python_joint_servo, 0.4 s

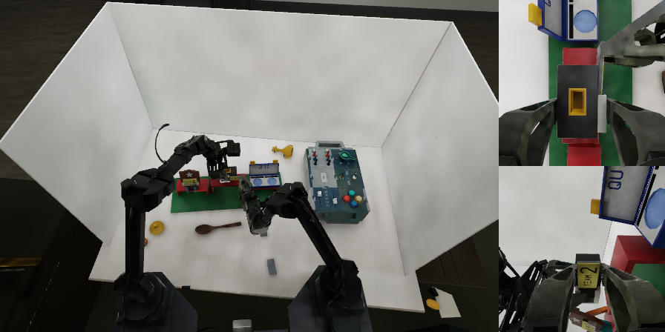R joints 44 44 34 33 -81 82, 427 -16 113, 97 22 0, 0 -1 -100, 27. L joints -20 33 -8 -23 59 80, 458 48 125, 0 -35 -94, -100 -1 0, 51. Camera -167 -8 1059, 57 -4 -82, -6 -100 1
right.servo_j([0.775, 0.766, 0.595, 0.576, -1.415, 1.426])
right.gripper.move(0.027)
left.servo_j([-0.351, 0.581, -0.140, -0.402, 1.027, 1.392])
left.gripper.move(0.051)

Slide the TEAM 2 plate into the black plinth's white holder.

right.servo_j([0.784, 0.771, 0.586, 0.577, -1.414, 1.425])
right.gripper.move(0.000)
left.servo_j([-0.356, 0.581, -0.141, -0.401, 1.030, 1.390])
left.gripper.move(0.009)
